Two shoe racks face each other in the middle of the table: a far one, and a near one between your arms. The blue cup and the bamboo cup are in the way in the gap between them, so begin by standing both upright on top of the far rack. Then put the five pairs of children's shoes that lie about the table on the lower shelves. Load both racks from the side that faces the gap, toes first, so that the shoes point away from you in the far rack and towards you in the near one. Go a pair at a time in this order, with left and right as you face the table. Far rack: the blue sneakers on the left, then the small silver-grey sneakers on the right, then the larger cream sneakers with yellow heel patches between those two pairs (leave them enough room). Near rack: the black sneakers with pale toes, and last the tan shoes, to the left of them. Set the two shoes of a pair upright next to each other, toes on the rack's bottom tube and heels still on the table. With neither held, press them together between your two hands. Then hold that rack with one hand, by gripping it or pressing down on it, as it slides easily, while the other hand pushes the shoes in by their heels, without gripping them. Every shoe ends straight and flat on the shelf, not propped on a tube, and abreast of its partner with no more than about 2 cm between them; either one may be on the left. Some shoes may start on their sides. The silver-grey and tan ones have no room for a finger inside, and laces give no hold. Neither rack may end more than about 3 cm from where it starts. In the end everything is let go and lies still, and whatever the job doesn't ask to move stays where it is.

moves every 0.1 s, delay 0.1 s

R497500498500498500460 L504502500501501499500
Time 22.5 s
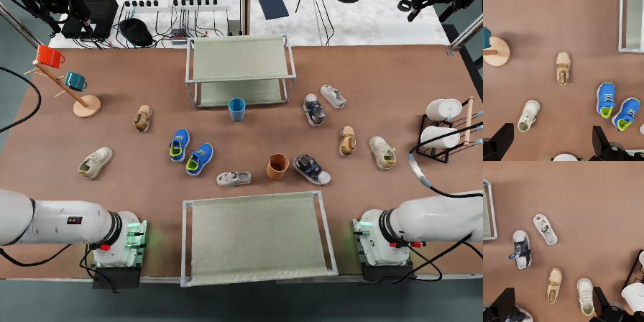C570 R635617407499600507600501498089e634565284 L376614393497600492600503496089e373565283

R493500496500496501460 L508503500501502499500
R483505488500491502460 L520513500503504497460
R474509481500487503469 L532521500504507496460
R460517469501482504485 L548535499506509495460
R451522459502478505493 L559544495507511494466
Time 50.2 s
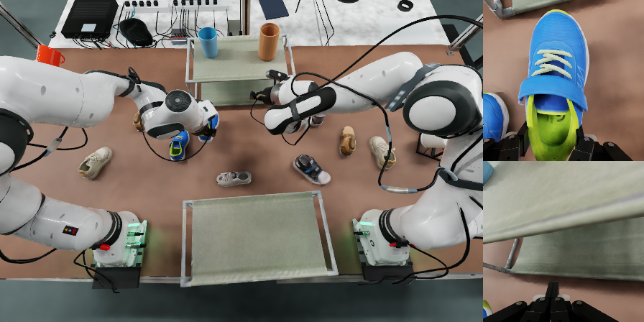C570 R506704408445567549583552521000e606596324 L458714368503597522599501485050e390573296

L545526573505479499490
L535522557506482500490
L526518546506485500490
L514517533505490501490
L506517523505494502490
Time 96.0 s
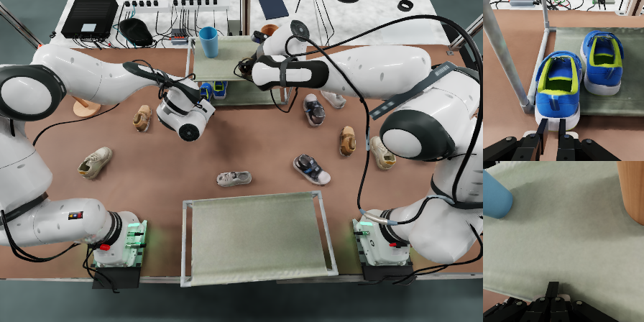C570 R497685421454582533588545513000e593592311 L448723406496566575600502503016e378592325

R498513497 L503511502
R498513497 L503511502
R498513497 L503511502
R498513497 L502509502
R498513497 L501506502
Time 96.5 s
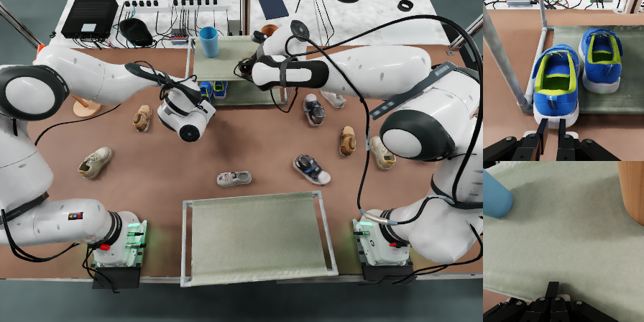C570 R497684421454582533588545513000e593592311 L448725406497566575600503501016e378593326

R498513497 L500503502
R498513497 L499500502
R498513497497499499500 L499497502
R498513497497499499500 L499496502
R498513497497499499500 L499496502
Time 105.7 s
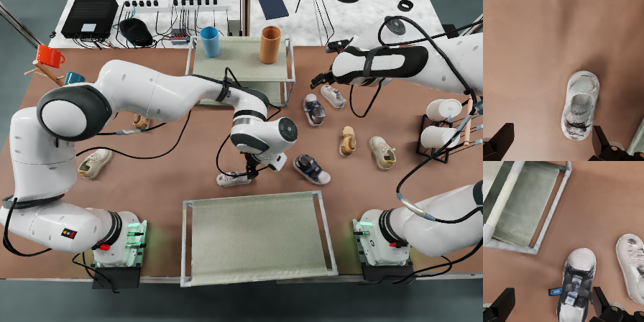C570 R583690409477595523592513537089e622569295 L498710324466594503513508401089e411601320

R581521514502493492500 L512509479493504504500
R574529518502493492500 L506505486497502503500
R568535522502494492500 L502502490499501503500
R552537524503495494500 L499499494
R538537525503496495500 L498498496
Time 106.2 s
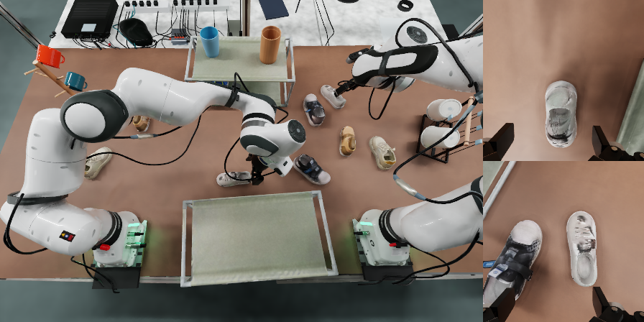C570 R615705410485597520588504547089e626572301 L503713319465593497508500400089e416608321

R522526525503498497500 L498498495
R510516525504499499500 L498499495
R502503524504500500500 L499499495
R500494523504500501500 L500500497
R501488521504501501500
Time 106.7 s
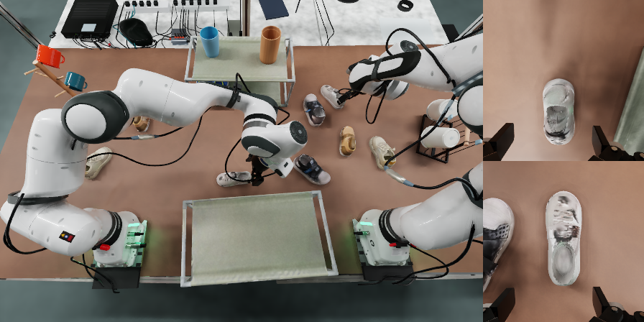C570 R620716411488598518587501549089e625576309 L502713317463593497507500400089e416608321

R502486521504501501500 L499501502
R503486520504501501500 L498500503
R503487519504501501500 L498499502
R503489516503501501500 L499499501
R502494510
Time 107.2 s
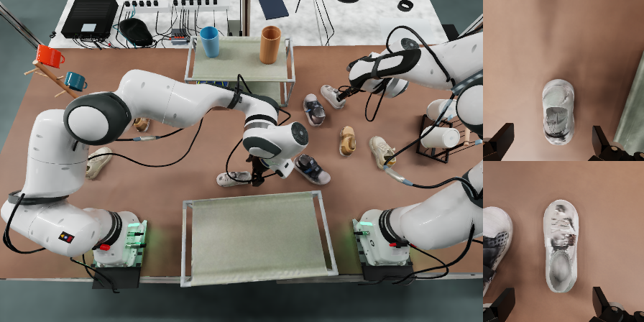C570 R620714414488597521587501549089e625577309 L502713317462592497508500400089e417608320

R501498504
hold
R500502499
R500502499
hold
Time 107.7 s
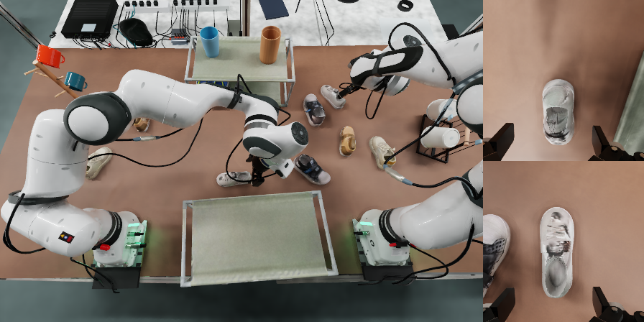C570 R620713416487597522587500549089e625577310 L502713317462592497508500400089e417608320

hold
hold
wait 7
R499505501 L496506499
R498511502 L494512499
R496526506 L489526499
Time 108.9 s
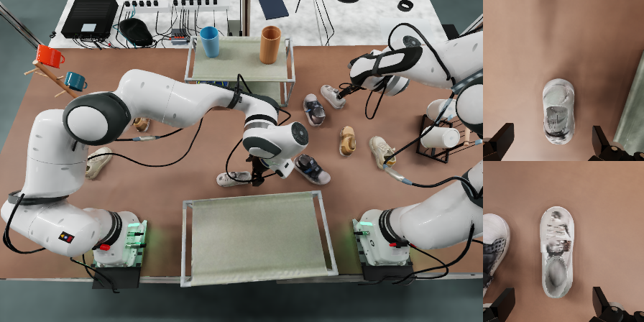C570 R620714416487597522587501549089e624578311 L502714317462592497507500400089e417608320

R494540510 L485539500
R494545513 L484544500
R494545514 L485543500
R497536513 L491536501
R498525512 L496529501502499497500
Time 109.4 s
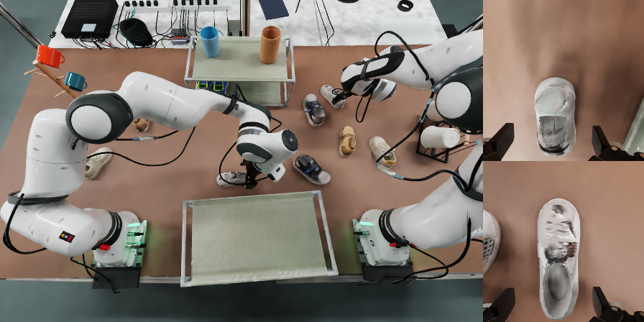C570 R618726417488597520587501549089e622583318 L495724317460592496507499400089e416608322

R500512510 L502521500502499497500
R500503508 L505515500502499497500
R500498506 L507512501502499497500
R499496504 L508511501502499497500
R499497502502500501460 L508511501502499498460
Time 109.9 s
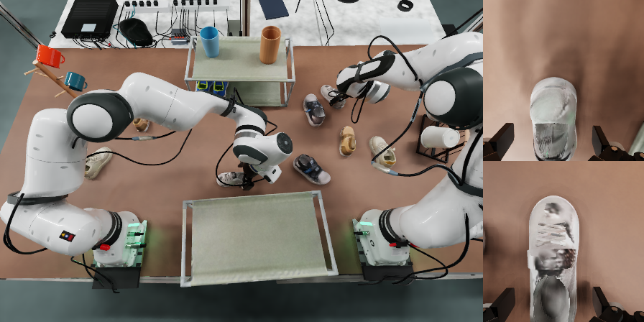C570 R618732420488597520587500549089e622588322 L493728316461592496507499400089e415609323

R499498501502500501460 L507511501502499498460
R500498501502501500460 L507509500501499498460
R501498499501501500460 L506507498500500498460
R501499498500500500460 L505503499499500499460
R501499497500500500460 L503501500499500499460
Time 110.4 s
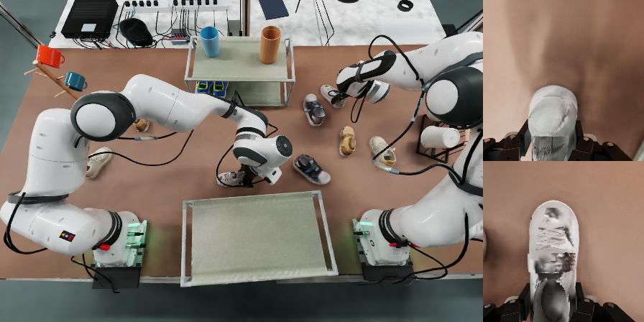C570 R618731421487597522587500549050e623588323 L494730317462592498508501400049e415611324

R501499497500500500460 L503501500499500499460
R500499498500500499460 L503501500500500500460
R500499498 L503501500
R500499498 L503501500
R500498498 L503501500
R500499498 L503501500
R500495498 L503497500
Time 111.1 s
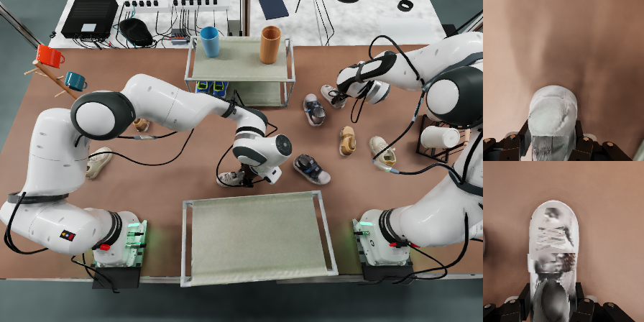C570 R618731421487597522587500548050e623588323 L495730317462593497508500400049e415612325

R500491498 L503493500
R500480498 L502482500
R500469498 L500471500
R501460497 L497461502
R501455495 L492454503
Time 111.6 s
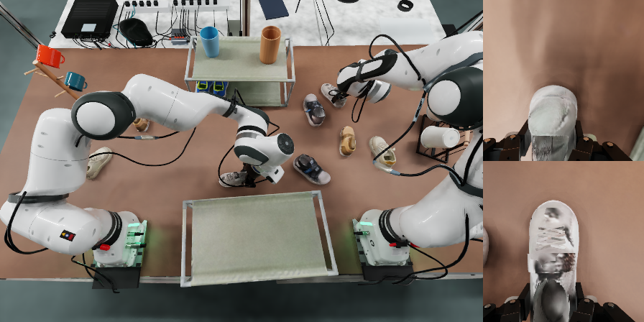C570 R618728421488596523587499549050e623586321 L498728316464593496508499400049e415612324

R501461494 L488457504e490467488
R501470493 L484462504501500503490e490467487
R501482494 L482470502500500504490
R502491494 L481476501500501504490
R502496495 L480480500500501504490
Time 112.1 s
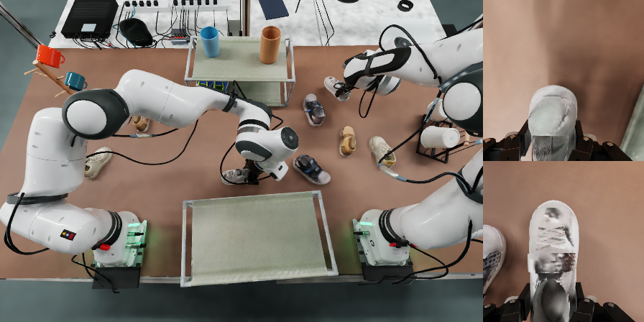C570 R617717421487596524587499550050e623581315 L500720317466594497509500400049e414609324

R502498496 L480483499499502504490
R502497498 L480483499499502504490
R502496499 L480483499499502504490
R501496499 L483484501500501503490
R500496500 L487485503
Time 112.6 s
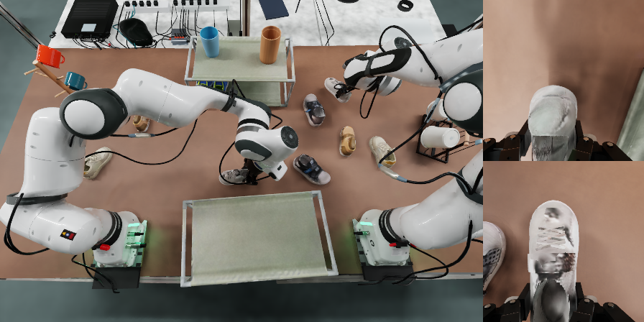C570 R618717420488597523587499549050e623580314 L498719316464593495509498400049e413608323

R499496501 L493487506503501501490
R499498501 L498489506503501500490
L502493504
L503497502
L504501500
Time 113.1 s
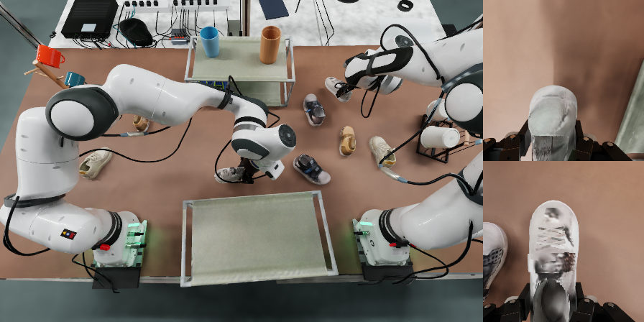C570 R618716420488597522587500548050e623580313 L494715317462593497507500400049e411603321

L504504499
L504504498
L505504498
L505503497
L504502498
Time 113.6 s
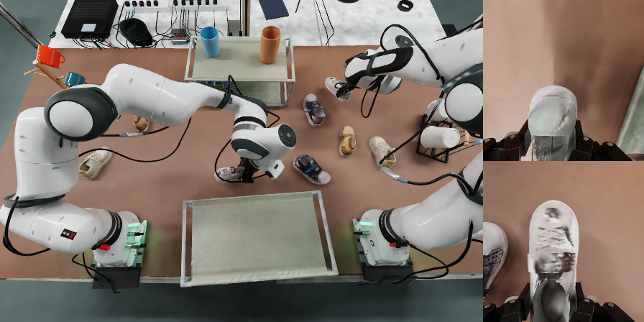C570 R618716420488597522587500548050e623580313 L494715317462593498507501400049e411602321

L503502498
L503502499
L502502500
L502502500
L502502500
L502501500
L502501500
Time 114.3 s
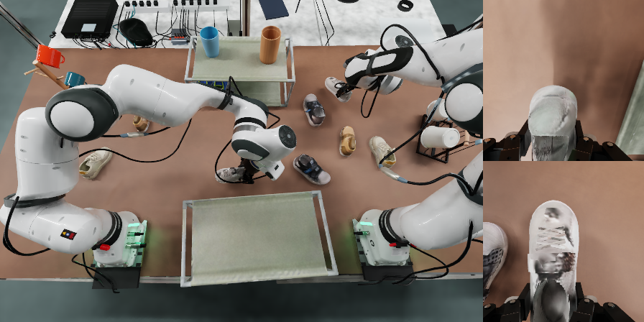C570 R618716420488597522587500548050e623580313 L495715317462593498507500400049e412603321

L502500500
hold
hold
hold
hold
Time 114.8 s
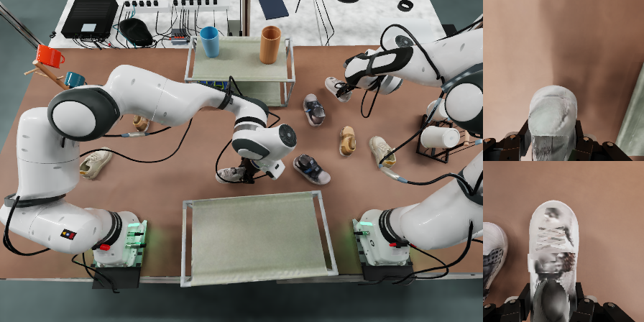C570 R618716420488597522587500548050e623580313 L495716317463593497508500400049e412603321

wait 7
R499495498 L498498504500502500490
R498490495 L497496507500504499490
R493480483 L495495517500511498490
R488471471 L491494527500517496490
R480459450 L486493544500526494490
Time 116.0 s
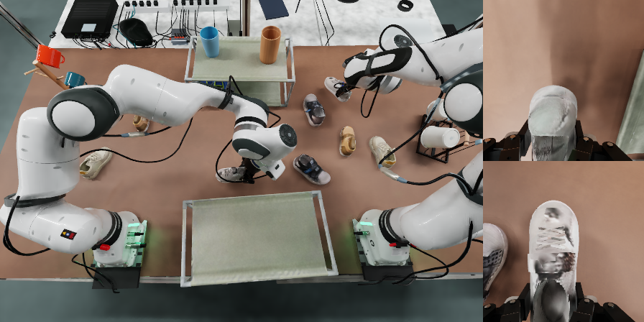C570 R617715420489597522587499549050e623579312 L496715318463593497503498400049e411603322

R474450430 L481493555501532493490
R468446414 L476494565502538493490
R464445404 L473494570503542493490
R461448400 L472494571504545494490
R460452400500500503490 L473493571506547496490e456473498
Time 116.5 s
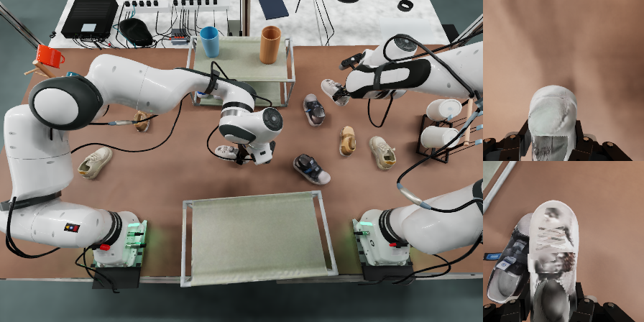C570 R605701402490597522587498549050e626569293 L492713340472596509462498408049e401602326

R456458403501500503490 L474493568507547498490e461475495
R453462406 L476493566509548499490
R447470413 L478494565510548502490
R443476419501501501490 L479495563511547503490
R440489437502505501490 L482497558512546505490
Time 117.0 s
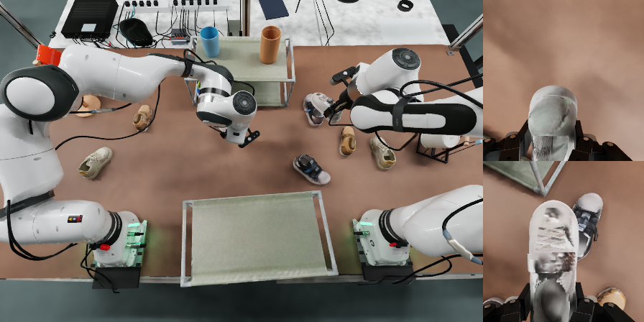C570 R582686369488597522587500548050e634563266 L485712370488595528414504449049e386599329

R439500453503509500490 L485497553512544506490
R443518479504513500490 L488498541511539506490
R445531501506516501490 L492498531511535506490
R452542524505517502490 L495499518509527505490e496488492
R456550538504516503490 L497500508507521504490e499488492
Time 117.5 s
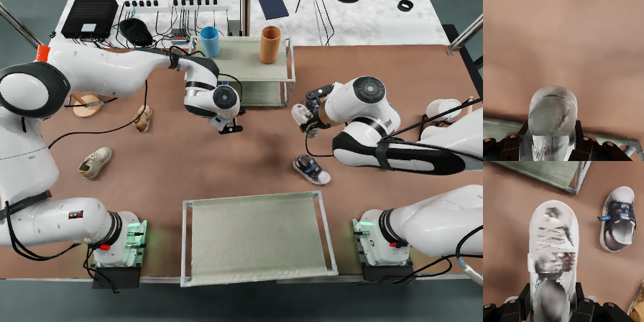C570 R561688358492595530593497536050e630563262 L483712387498591540401502490049e380600330

R461554548502516504490 L496499501506513503490
R463555553501515505490 L495497499505509503490
R464559558502515506490 L495496498505506502490
R464562563503515506490 L495495499505505502490
R469561560503514505490 L494495499505504501490
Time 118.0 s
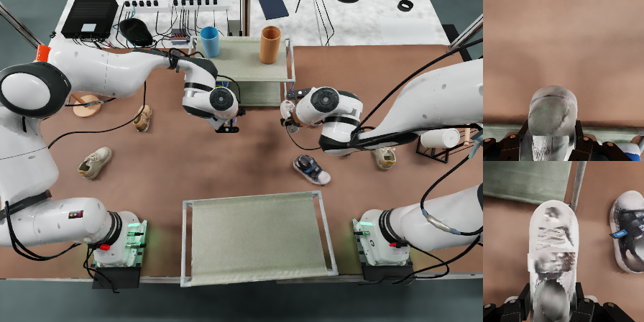C570 R550705375497593537599497515050e617570291 L484713388501591542400500501049e380600331

R472559555503513504490 L494495499505504501490
R477548542503510503490 L494495499504503501490
R482538531503507503490 L494494501503502501490
R487527519502504502490 L497494501
R491519511 L499496501
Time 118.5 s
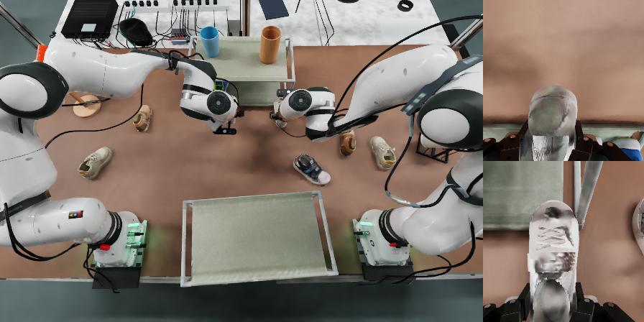C570 R543727393500591541600500499050e606585313 L482712388501589545400499506049e380597329

R493513505
R494510502 L502502500
R494506500 L502504500
R494503498 L502503500
R494502498 L503503500
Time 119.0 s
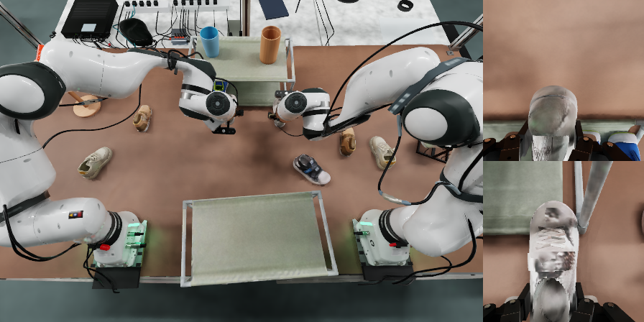C570 R543730395501591542600500498050e604589316 L482711388501589546400498506049e380595328

R494502498 L503502499
R494502498 L503502499
R494502498 L503502499
R494502498 L503502500
R495502498 L502502500
R496502498 L502502500
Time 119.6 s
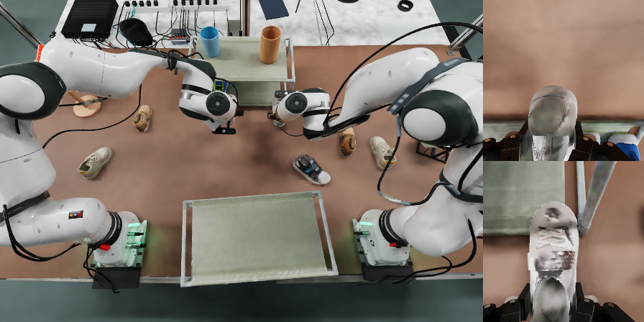C570 R542730395500591542600501499050e604589316 L482711388501589546400499505049e380595328

R498502498 L502502500
R498502498 L502502500
R499501498 L502501501
R499501498 L502500501
R499501498 L501499501
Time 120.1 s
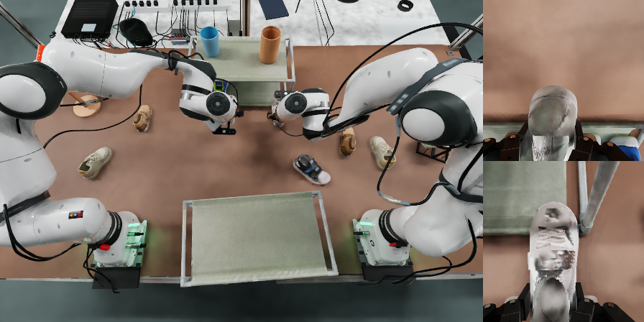C570 R542731395499591542600501499050e603589316 L482712388501589545400499505049e380596328

R499501498
R499501498
R499501498
R499501498
R500501498
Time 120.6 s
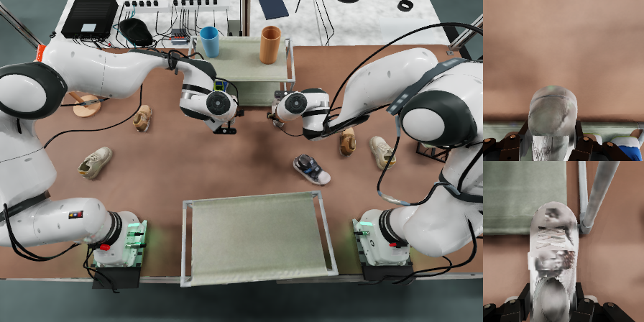C570 R542731395499591542600501499050e603589316 L482712388502589545400499505049e380596328

R500501498
R500501498
R500501498500500500514
R500501498500500500511
R500501498500500500511
R501501499500500500506
R505498503
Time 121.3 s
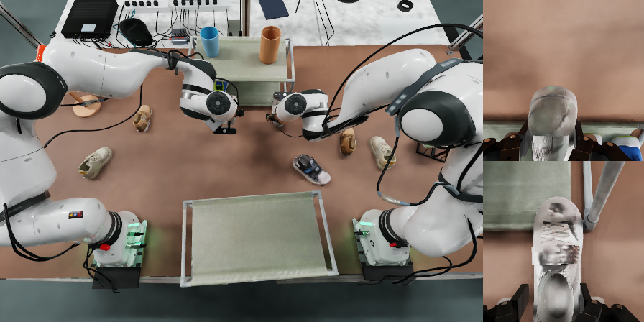C570 R540732393498591541600502500061e603590317 L482712388502589545400499505049e380596328

R506495506
R506494506
R505494505
R504495503
R503495502
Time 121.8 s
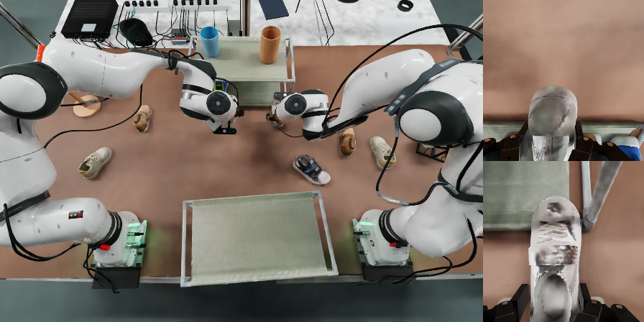C570 R541732394498591541600502499062e603590317 L482712388501589545400499505049e380596328

R502496500
R502491497
R501487494
R502477488
R503469481
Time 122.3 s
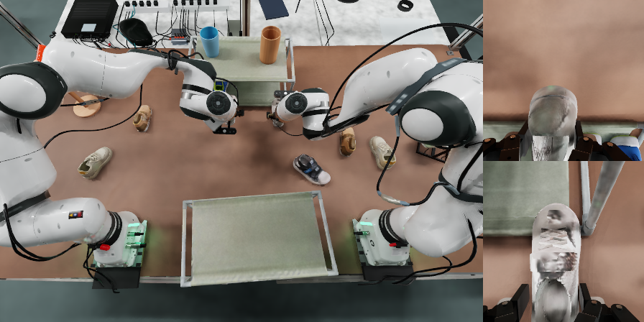C570 R541730396498590543600503499062e604589316 L482712388501589545400499505049e380596328

R506466478498502500500
R510465477498505502500
R522464482497510506500 L503497500
R532465487496516511500 L506494500501500500490
R546466493496523518500 L520494502503500500490
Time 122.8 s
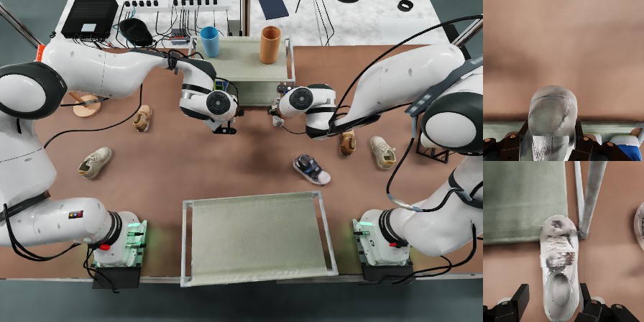C570 R542717393496590544599507493062e608581309 L482712388502589546400499505049e381597328

R556466497496529523500 L532494505504500500490
R564471500495532527460 L553502509506501500490
R568475502495534529460 L570510511506501500490
R564481503496533529460 L581524513505501500490
R560487504496532529460 L585536514504500499490
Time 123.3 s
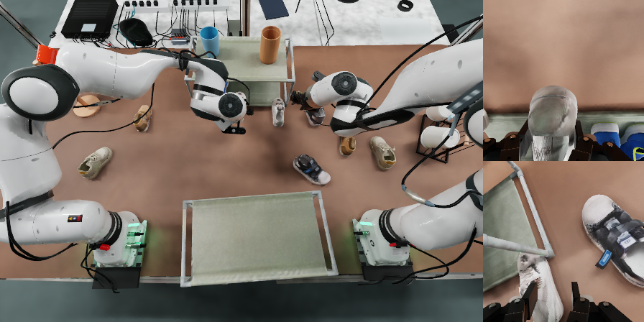C570 R562706398484589544583536458035e620574303 L495709389503586550400498508049e388601329

R546495503496528527472 L576542515501499499490
R534500503496524524481 L565545516
R516506501497517518500 L547540516498499500490e547551498
R501510500498511512500 L533533517
R492511499498506507500 L520526515
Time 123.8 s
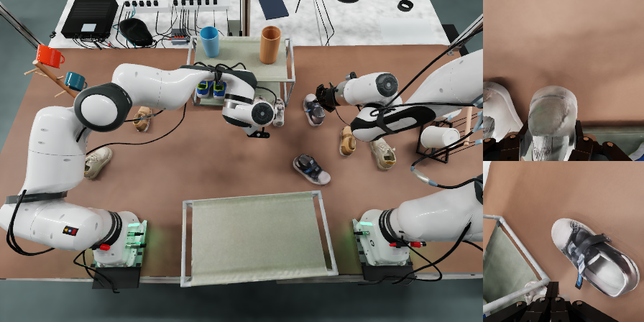C570 R579703400473583548553555435000e629572303 L518722392503586551400499508049e407618332

R491510499498503504500 L514520511
R494508500499502503500 L511515508
R498506502 L511512506
R498506502 L511507504
R499506501 L511504502
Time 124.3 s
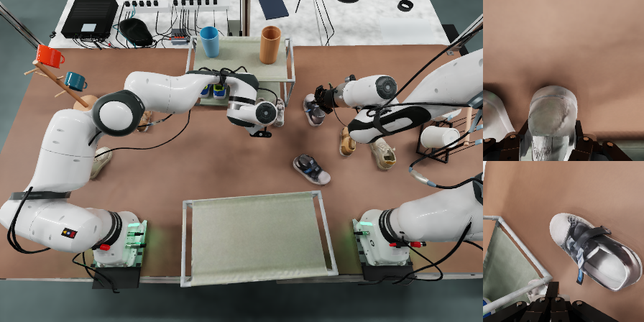C570 R577704400471583548548556433000e629573304 L519729395502587549400498507049e411625332

R499506501 L512502501
R499505500 L511501501
R500503501 L511501501
L510502501
L509502501
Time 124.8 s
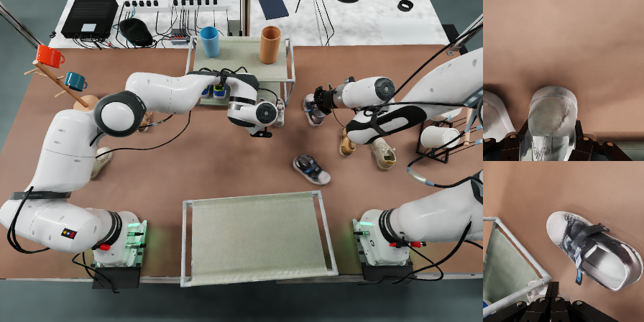C570 R577706400470583548546556431000e628574305 L520729395502587550400498507049e412626332

R501498501 L506501501
R500498501 L504500500
R500498501
hold
L498501501
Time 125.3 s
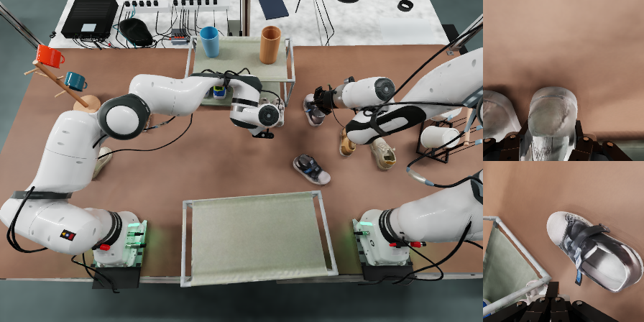C570 R577706400470583548547556432000e628574306 L523729395503586551400498509049e414627330

L498501500
L498501500
L498501499
L498501499
L498501499
L498501499
L498501499
L498501499
L498501499
L499501499
L499501498
L499501498
R499499499499502500500 L499500498499500500514
R497498499497504501500 L499501498499500500512
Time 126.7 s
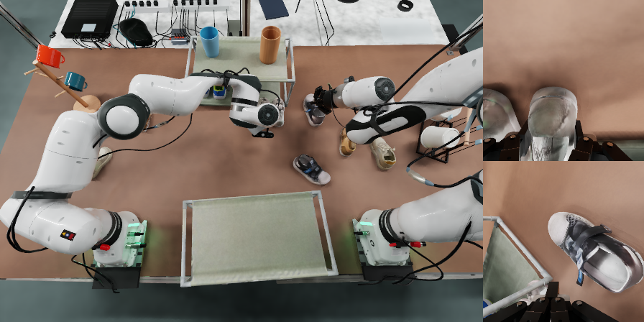C570 R577706400470583548547556432000e628574305 L523729396503586551400498508049e414627331

R490501500494511504500 L499500498499500500512
R483504501491518506500 L499500498499500500508
R475510502487526509500 L500496495
R466516501484531512500 L501492492
R464523503483534514500 L500481487
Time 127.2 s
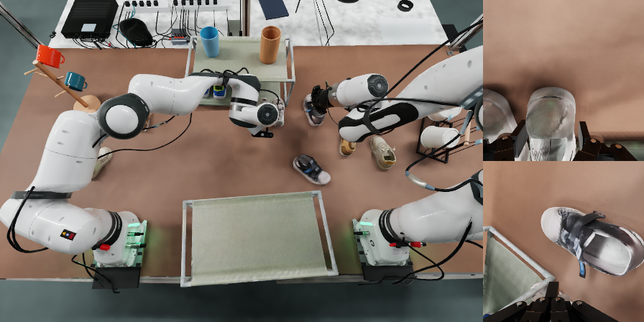C570 R571707400474586545525551418000e625574306 L522730395503586550400499508061e413626331

R465529506482536516500 L498471483
R470537509481536517500 L494463483501500500500
R474542511480537518500 L490458485501499500500
R478544512479536518500 L479457495500499496500
R479544512479536519500 L470458505499499491500
